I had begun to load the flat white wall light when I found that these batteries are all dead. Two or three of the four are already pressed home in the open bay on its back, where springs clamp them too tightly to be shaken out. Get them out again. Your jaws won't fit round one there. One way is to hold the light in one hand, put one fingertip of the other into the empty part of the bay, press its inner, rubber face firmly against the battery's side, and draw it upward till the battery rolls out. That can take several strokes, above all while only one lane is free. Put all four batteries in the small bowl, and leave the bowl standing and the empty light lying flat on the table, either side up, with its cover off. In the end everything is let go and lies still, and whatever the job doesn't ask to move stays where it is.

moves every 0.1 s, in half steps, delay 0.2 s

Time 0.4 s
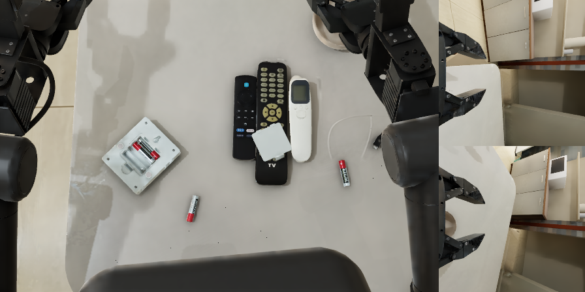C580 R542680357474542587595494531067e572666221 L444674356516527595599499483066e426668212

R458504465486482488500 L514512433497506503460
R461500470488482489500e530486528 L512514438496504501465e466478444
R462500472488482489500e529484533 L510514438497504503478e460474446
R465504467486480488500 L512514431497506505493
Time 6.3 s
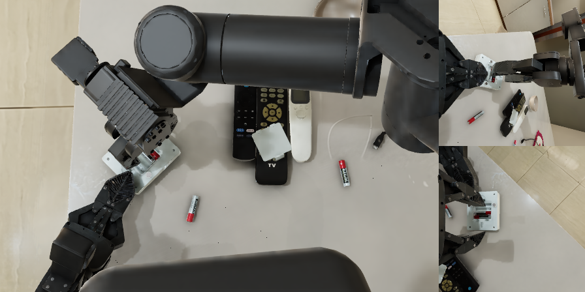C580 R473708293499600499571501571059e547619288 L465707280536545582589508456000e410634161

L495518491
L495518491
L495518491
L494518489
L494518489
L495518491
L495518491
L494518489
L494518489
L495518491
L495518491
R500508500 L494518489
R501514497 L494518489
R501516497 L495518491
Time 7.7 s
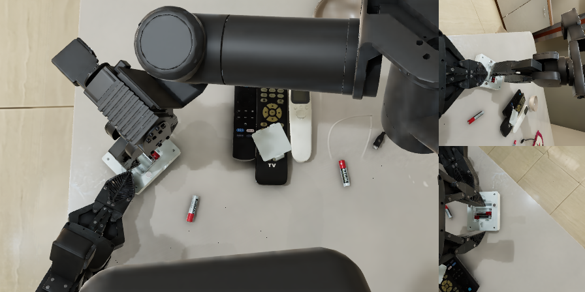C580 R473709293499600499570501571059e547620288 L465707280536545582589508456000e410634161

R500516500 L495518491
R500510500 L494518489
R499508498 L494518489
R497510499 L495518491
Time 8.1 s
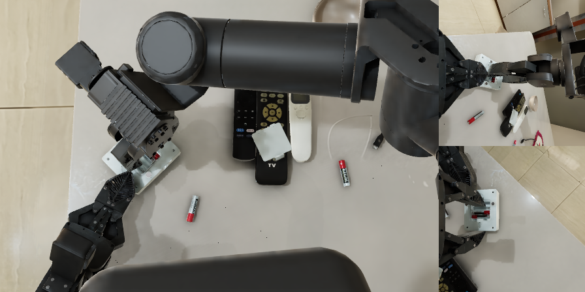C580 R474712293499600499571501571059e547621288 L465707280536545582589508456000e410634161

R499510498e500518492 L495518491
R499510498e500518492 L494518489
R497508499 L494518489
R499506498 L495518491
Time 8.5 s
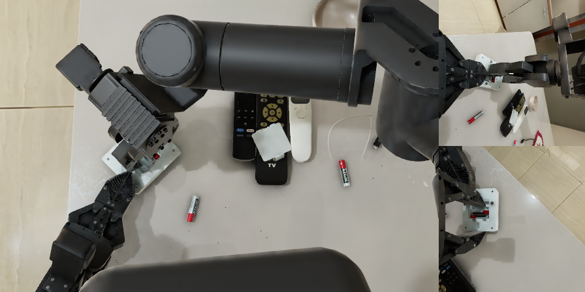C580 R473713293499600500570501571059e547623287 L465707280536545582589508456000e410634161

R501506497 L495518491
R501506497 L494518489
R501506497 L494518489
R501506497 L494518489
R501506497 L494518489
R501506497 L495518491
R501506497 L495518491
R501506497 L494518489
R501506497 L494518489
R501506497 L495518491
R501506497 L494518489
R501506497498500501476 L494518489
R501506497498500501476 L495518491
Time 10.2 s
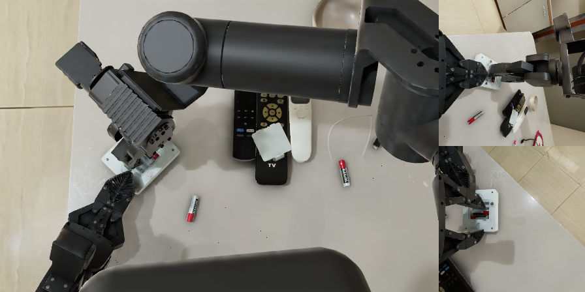C580 R473713293497600498570503571048e547623287 L465707280536545582589508456000e410634161

R502500499496502501490 L495518491
R499494498495500504490 L495518491
R500494500492500509490 L495518491
R500494500488500510490 L495518491
R500492500488502510490 L495518491
R500492500489502512490 L495518491
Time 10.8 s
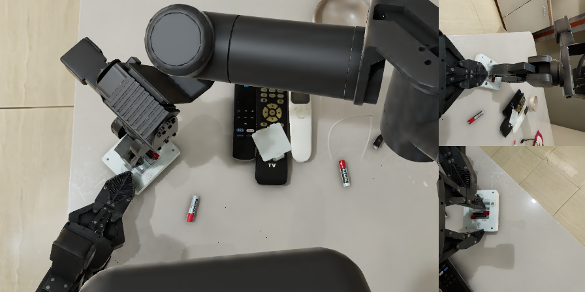C580 R473712293494600494570509571048e549623287 L465707280536545582589508456000e410634161

R501492502488500514490 L493518492
R501490504486500515490 L493518492
R501494504492502507490 L493518492
R499496503 L493518492
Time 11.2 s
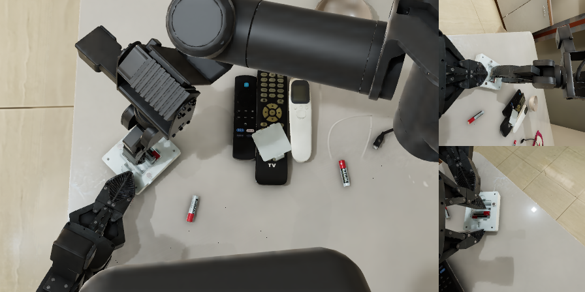C580 R473711293485598486568521570047e552623287 L465707280536545582589508456000e410634161

R498498501500500500492 L493518490
R497498497 L493518490
R494498495 L495518491
R494498495 L495518491
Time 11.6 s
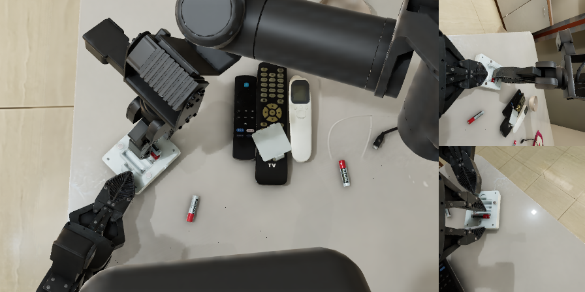C580 R474711294484597484569523569037e553623287 L465707280536545582589508456000e410635161

R495498497 L493518490
R497498497 L493518490
R497498497 L493518492
R497498497 L495518491
R497498497 L494518489
R497498497 L493518490
R497498497 L493518492
R502498499510498491506 L495518491
R507500502519498481506 L495518491
R506498505523498478505 L493518492
R509494510524500476500 L493518490
R511494513514500485500 L493518490
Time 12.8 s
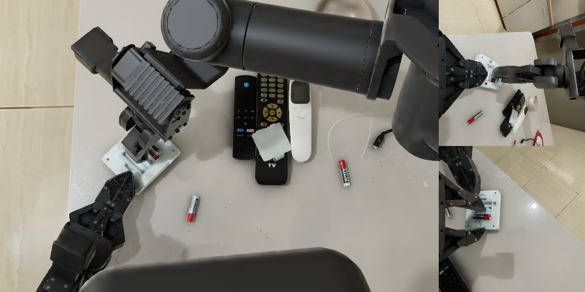C580 R474711293491599491570512571041e551622287 L465707280536545582589508456000e410635161

R511498513507500496500 L495518491
R511500513 L495518491
R508500512 L493518490
R505502509 L493518490
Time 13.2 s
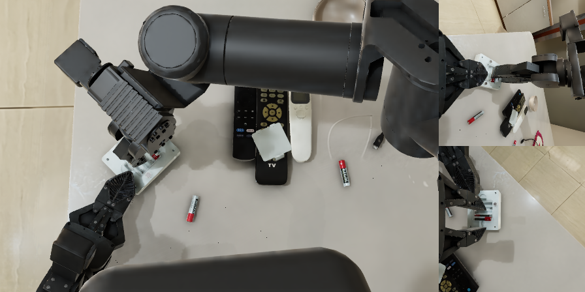C580 R474709293498600499570502572042e548621287 L465707280536545582589508456000e410635161

R501502504 L495518491
R500502500 L495518491
R501502497 L493518490
R501502497 L493518490
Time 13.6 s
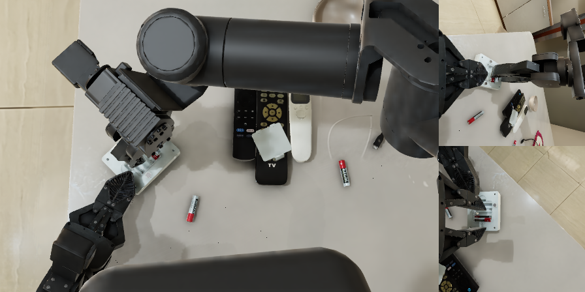C580 R473709292498600499570502571042e548621287 L465707280536545582589508456000e410635161

R503504501 L495518491
R506504506 L495518491
R509504510e499492504 L493518490
R510504512e499492504 L493518490
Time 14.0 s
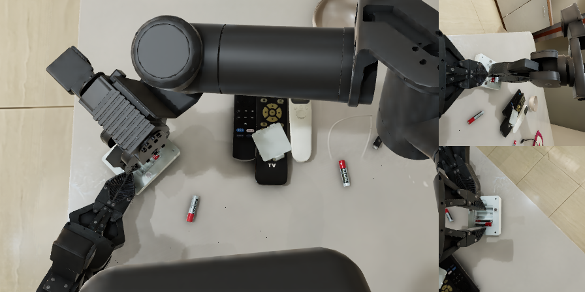C580 R472709290498600499570502572042e547622287 L465707280536545582589508456000e410635161

R511500515 L495518491
R507500510 L495518491
R504502507 L493518490
R504502505 L493518490
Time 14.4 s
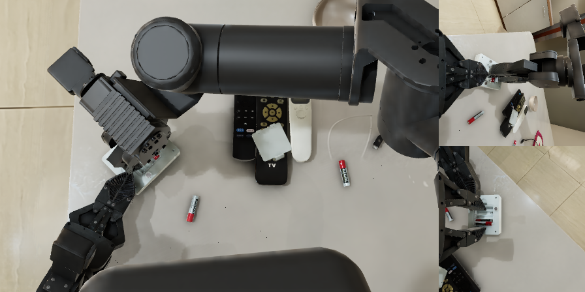C580 R472709291499600500570501571042e547621287 L465707280536545582589508456000e410635161

R503500503 L495518491
L495518491
L493518490
L493518490
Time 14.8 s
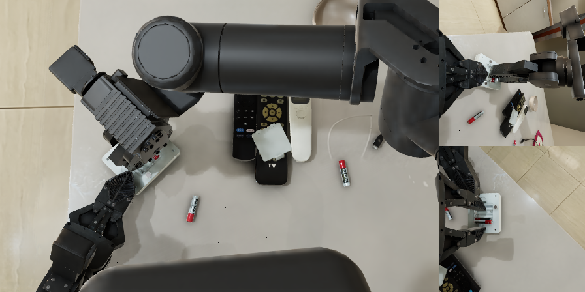C580 R473709292500600500570500571042e547621288 L465707280536545582589508456000e410635161

L495518491
L495518491
R498502501498500501460 L493518490
R498504501498500501460 L493518490
R498504501500500500469 L495518491
R499502496500500500488 L495518491
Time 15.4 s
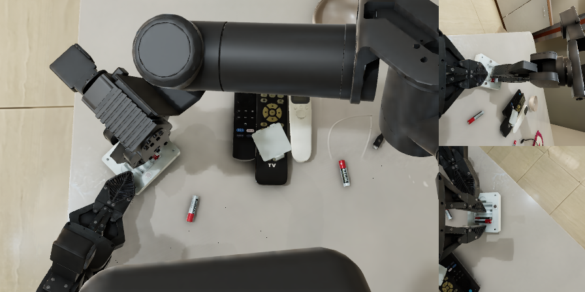C580 R473709292499600500570500571022e547621288 L465707280536544582589508456000e410635161

R501502497500500500492 L493518490
R501502496499498498492 L493518490
R509476503499498498492 L495518491
R518452509 L495518491
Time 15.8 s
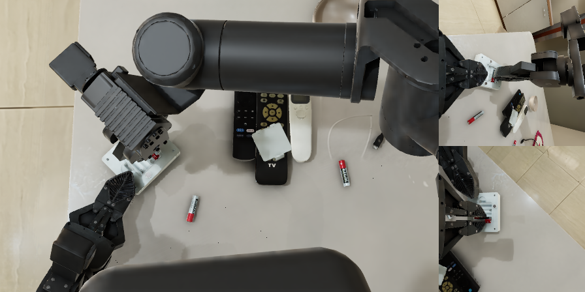C580 R473709292499600500571500571009e548620288 L465707280536544582589508456000e410635161

R534454529 L493518490
R550468539 L493518490
R552478540 L495518491
R552486538 L495518491
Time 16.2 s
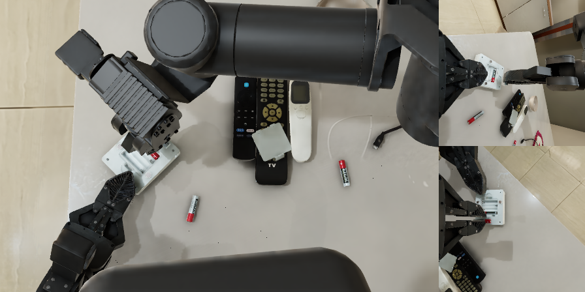C580 R479702295500600500570500572009e552616289 L465707280536544582589508456000e410635161

R554494540 L493518490
R557496543e542482501 L493518490
R558496545 L495518491
R563496547 L495518491
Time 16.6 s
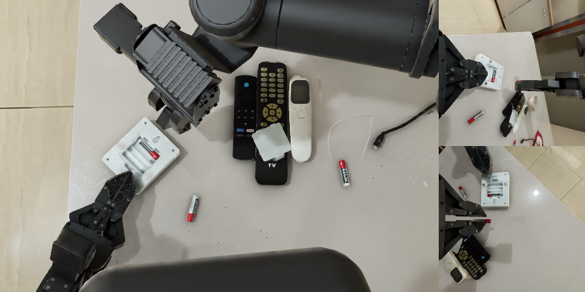C580 R490700303500600499570501572009e561613290 L465707280536544582589508456000e410635161

R560498544 L493518490
R557496543 L493518490
R557496543 L495518491
R557496543 L495518491
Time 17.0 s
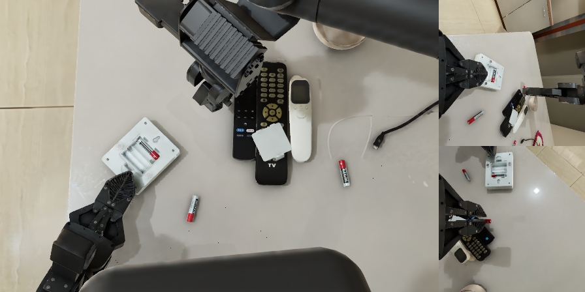C580 R502700311500600500569500572009e568611289 L465707280536545582589508456000e410635161

R557496543 L493518490
R558496545 L493518490
R557496543 L495518491
R557498541e522476497 L495518491
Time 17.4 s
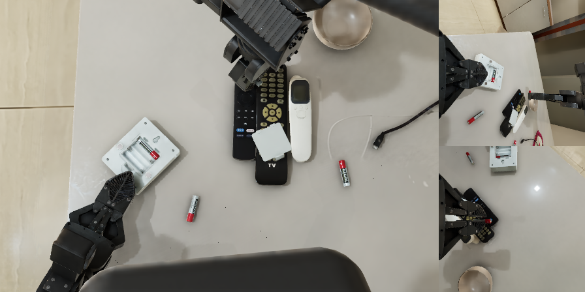C580 R514700319500600500569500572009e573609288 L465707280536545582589508456000e410635161

R559500540e521472500 L493518490
R564496545 L493518490
R561496542 L495518491
R557496541 L495518491
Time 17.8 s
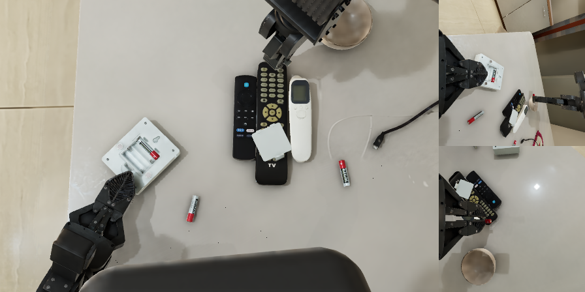C580 R526700328500600500570500572009e577606288 L465707280536545582589508456000e410635161

R557494543e515464500 L493518490
R559498542e513460500 L493518490
R569500545 L495518491
R560504538 L495518491
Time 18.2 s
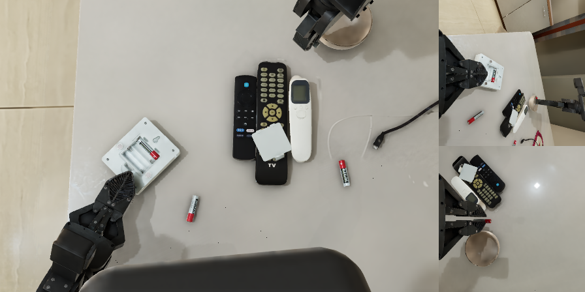C580 R538700336499600499570502572009e580602287 L465707280536545582589508456000e410635161

R543514529 L493518490
R531522520 L493518490
R525524513 L495518491
R518522509e492496502 L495518491
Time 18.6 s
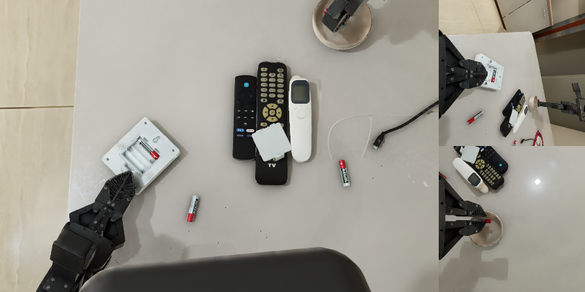C580 R548702343500600500570500572009e581599287 L465707280536545582589508456000e410635161

R510516505e493492504 L493518490
R510510505 L493518490
R504512505 L495518491
R503516501 L495518491
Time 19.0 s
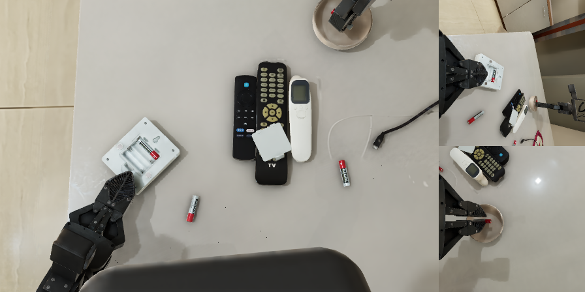C580 R551705345500600500570500571009e580599288 L465707280536545582589508456000e410635161

R502518499 L493518490
R502518499 L493518490
R502518499 L495518491
R499512498 L495518491
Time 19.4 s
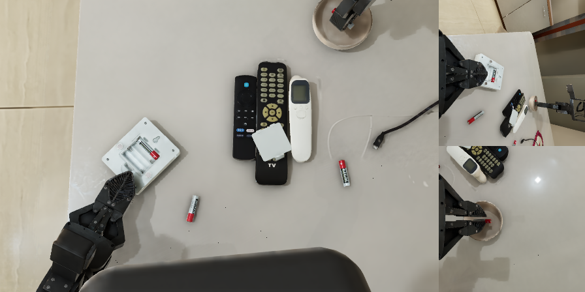C580 R552708346500600500570500571009e580600288 L465707280536545582589508456000e410635161

R499506498 L493518490
L493518490
L495518491
L495518491
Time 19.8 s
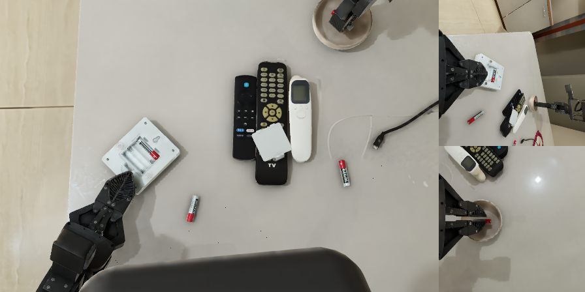C580 R552709346500600500570500571009e579601288 L465707280536545582589508456000e410635161

L493518490
L493518490
L495518491
L495518491
L493518490
L493518490
L495518491
L495518491
R499494498500500500539 L493518490
R499486498500500500539 L493518490
R492458496501500502532 L495518491
R489432497501502502514 L495518491
R464444486503500501505 L493518490
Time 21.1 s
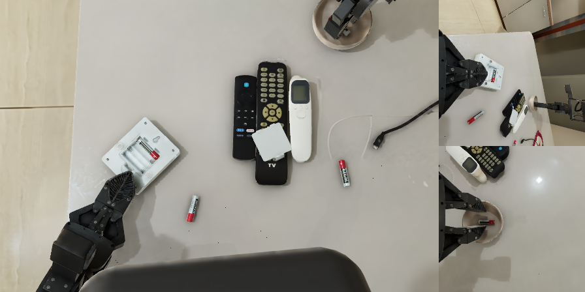C580 R552708344500600499570500572038e580600288 L465707280536545582589508456000e410635161

R445468473 L493518490
R436480462 L495518491
R461490477 L495518491
R459496475e491490505 L493518490
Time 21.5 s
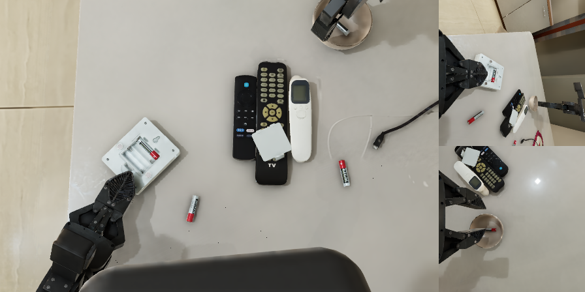C580 R545699340500600500570499571047e581596288 L465707280536545582589508456000e410635161

R449500464e487490506 L493518490
R442498462 L495518491
R461498477498500501500 L495518491
R458500473 L493518490
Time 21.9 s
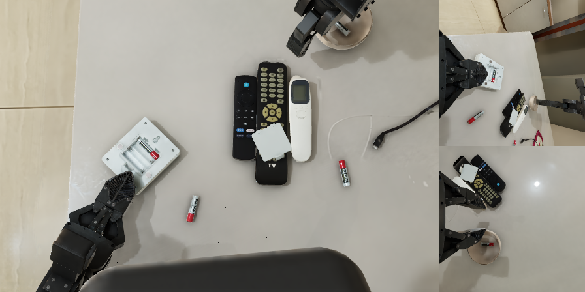C580 R535699334500600500570500571047e579596288 L465707280536545582589508456000e410635161

R447500466 L493518490
R437502459 L495518491
R457502471 L495518491
R461504470 L493518490
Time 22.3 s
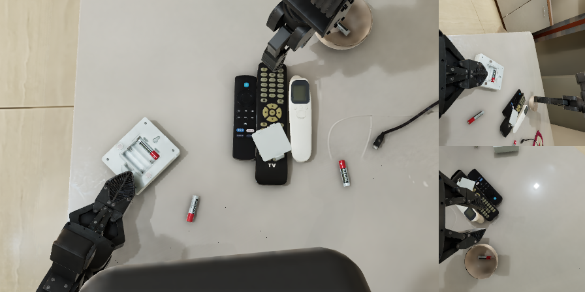C580 R525698328499600499571501570047e576597289 L465707280536545582589508456000e410635161

R449502464 L493518490
R438502455 L495518491
R459502471 L495518491
R461504470 L493518490
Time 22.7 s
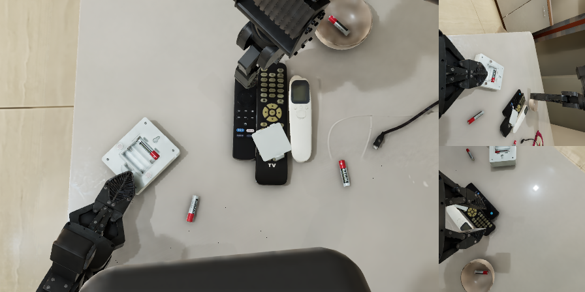C580 R515699321499600499571501570047e573598290 L465707280536545582589508456000e410635161

R449502464 L493518490
R437502453 L495518491
R461502468 L495518491
R461504470 L493518490
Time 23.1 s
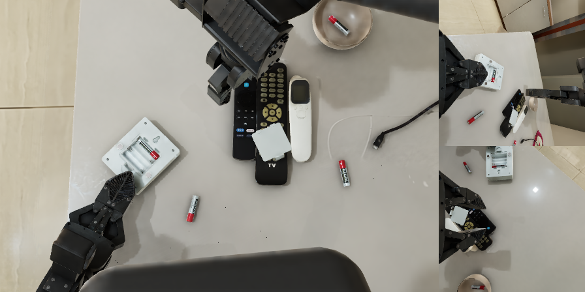C580 R505699314499600499571501570047e568599291 L465707280536545582589508456000e410635161

R449502466 L493518490
R437502453 L495518491
R461502468 L495518491
R461502468e481522500 L493518490
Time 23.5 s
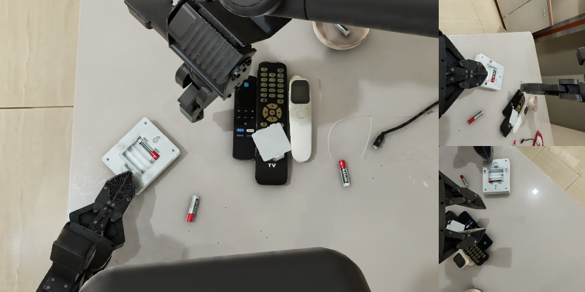C580 R495699308499600499571501570047e562600292 L465707280536545582589508456000e410635161

R449502464e474528498 L493518490
R435502453497498505500 L495518491
R459500471 L495518491
R468506477 L493518490
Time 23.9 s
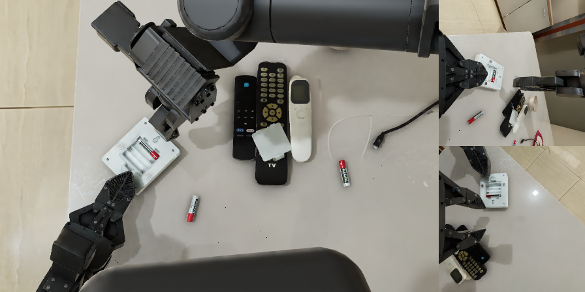C580 R486700301499600499571501571047e557604292 L465707280536545582589508456000e410635161

R466512477 L493518490
R467512475 L495518491
R478510482e483530493 L495518491
R486508488e492530494 L493518490
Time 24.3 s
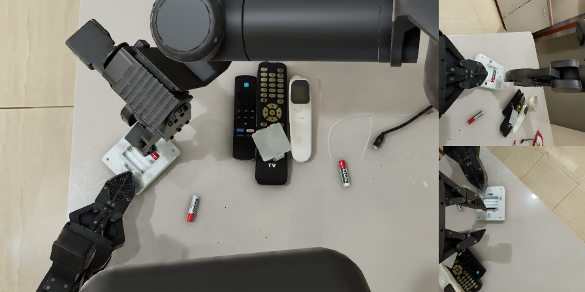C580 R478702296498600499570502571047e552606292 L465707280536545582589508456000e410635161

R488510489 L493518490
R492512496 L495518491
R496514499 L495518491
R496514499 L493518490
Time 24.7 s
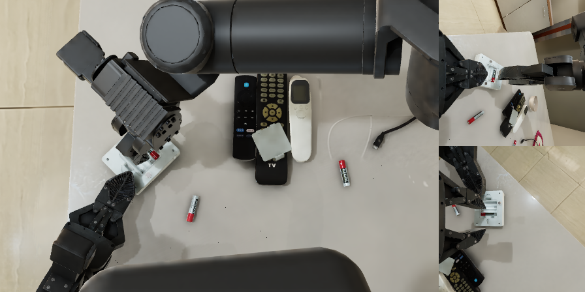C580 R476704294498600499570502571047e550611291 L465707280536545582589508456000e410635161

R497514499e498526492 L493518490
R499514496e500530492 L495516491
R496508493 L495518491
L493518490
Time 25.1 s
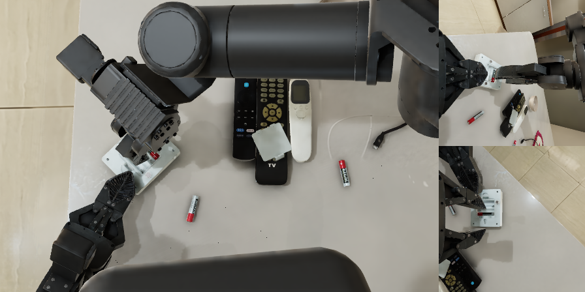C580 R475707294499600499570501572047e549614290 L465707280536545582589508456000e410635161

L493518490
L495518491
L495518491
L493518490
L493518490
L495518491
L495518491
L493518490
L493518490
L495518491
L495518491
L493518490
R500508500 L493518490
R498516501 L495518491
R497514499 L495518491
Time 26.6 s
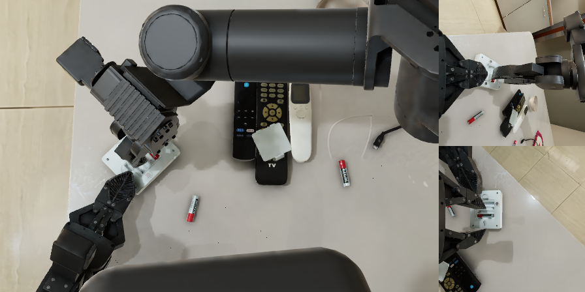C580 R475708293498600499570502571047e549616290 L465707280536545582589508456000e410635161

R499512496 L493518490
R499514496 L493518490
R501512496e498522492 L495518491
R500512494e500524492 L495518491
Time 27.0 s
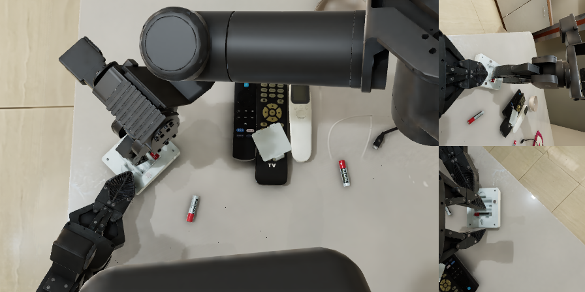C580 R475710294498600499570502571047e548617289 L465707280536544582589508456000e410635161

R496512493 L493518490
R497510499 L493518490
R497508499 L495518491
R499508498 L495518491
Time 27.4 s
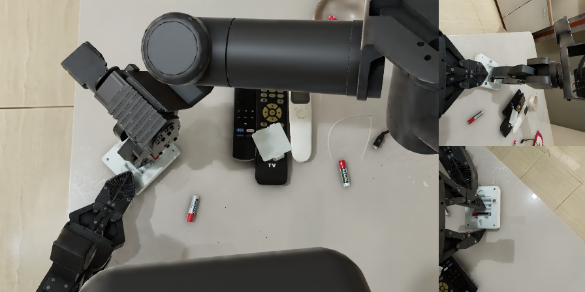C580 R475713294498600499570502571047e548620288 L465707280536544582589508456000e410635161

R501506496 L493518490
R501506496 L493518490
R501506496 L495518491
R501506496 L495518491
R501506496 L493518490
R501506496 L493518490
R501506496 L495518491
R501506496 L495518491
R501506496 L493518490
R501506496 L493518490
R501506496 L495516491
R501506496 L495518491
R501506496499500498476 L493518490
R501506496497500499476 L493518490
